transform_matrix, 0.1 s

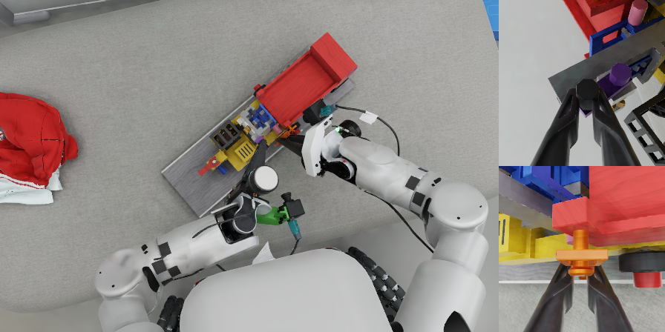R 322 -93 80, 49 61 -62, 42 -79 -45, 9. L 301 -44 147, 80 -45 -38, -20 40 -89, 10. Camera 204 9 1023, 9 -3 -100, -22 -97 1
right matrix: 0.767 0.417 0.487 0.322 0.042 -0.791 0.611 -0.093 0.640 -0.448 -0.624 0.080; gripper: 0.009
left matrix: -0.559 -0.201 0.804 0.301 -0.796 0.403 -0.453 -0.044 -0.233 -0.893 -0.385 0.147; gripper: 0.010

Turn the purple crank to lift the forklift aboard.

right matrix: 0.767 0.418 0.486 0.321 0.044 -0.790 0.611 -0.092 0.640 -0.448 -0.625 0.079; gripper: 0.000
left matrix: -0.559 -0.204 0.803 0.300 -0.796 0.404 -0.451 -0.041 -0.232 -0.892 -0.389 0.144; gripper: 0.000
